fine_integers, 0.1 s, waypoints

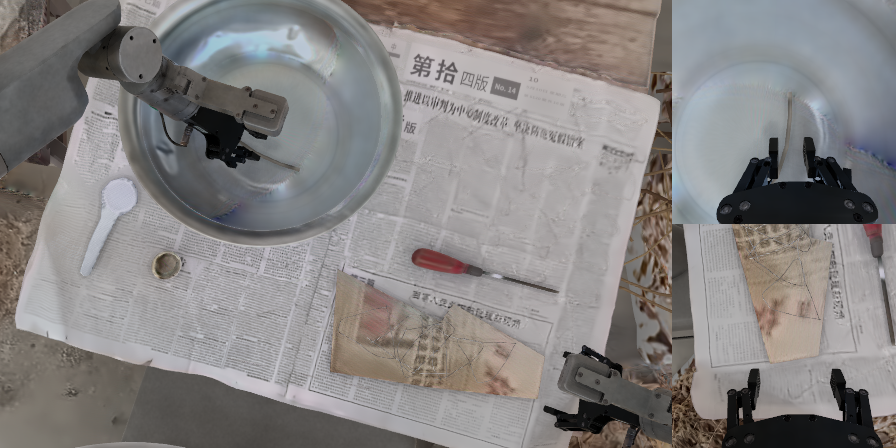R 303 -354 61, 4 54 -84, 100 -8 0, 65. L 478 124 73, 0 -52 -86, -100 0 0, 23. Camera 234 -70 1137, 16 5 -99, 31 -95 0
30259,-35388,6074,-19759,-18289,-5825,6542,47777,12368,7270,19113,-19204,5361,2283

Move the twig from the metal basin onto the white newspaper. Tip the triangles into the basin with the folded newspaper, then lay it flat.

30169,-35424,6040,-19740,-18276,-5820,6632,47853,12417,7271,19142,-19188,5384,2299
